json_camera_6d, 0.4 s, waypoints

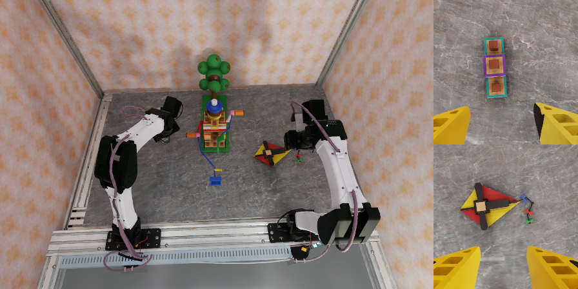R 292 -7 875, 1 12 99, 100 -5 0, 46. L -233 -57 1054, -27 10 96, 80 -52 28, 61. Camera 956, 0 -52 -85
{"right": {"position": [0.292, -0.007, 0.875], "rotation": [-0.049, -0.991, 0.121, 0.999, -0.050, -0.001], "gripper": 0.046}, "left": {"position": [-0.233, -0.057, 1.054], "rotation": [-0.530, -0.846, -0.058, 0.805, -0.523, 0.281], "gripper": 0.061}}

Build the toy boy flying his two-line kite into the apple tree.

{"right": {"position": [0.290, -0.006, 0.871], "rotation": [-0.046, -0.990, 0.131, 0.999, -0.042, 0.030], "gripper": 0.045}, "left": {"position": [-0.244, -0.054, 1.067], "rotation": [-0.542, -0.837, -0.079, 0.779, -0.536, 0.325], "gripper": 0.061}}
